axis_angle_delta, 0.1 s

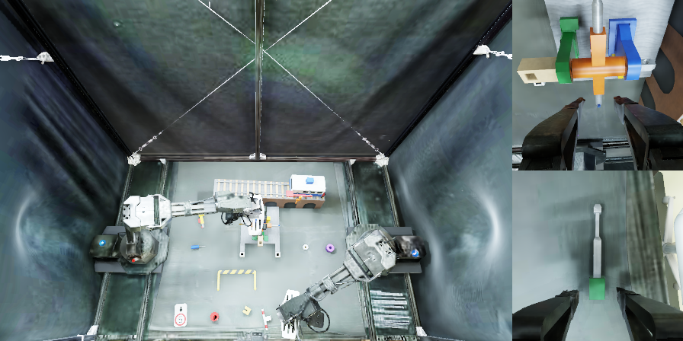R -242 -129 23, -6 -19 -98, -98 18 2, 38. L 82 -28 129, -1 -26 -97, 100 -1 -1, 28. Camera -228 7 1228, 44 0 -90, 0 -100 0

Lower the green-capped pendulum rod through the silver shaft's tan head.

right position: 0.1 -0.1 -0.4; rotation: -0.84 -0.55 0.06 0.7; gripper: 3.8
left position: 0.0 0.0 0.0; rotation: 0.58 0.80 0.18 0.1; gripper: 2.9
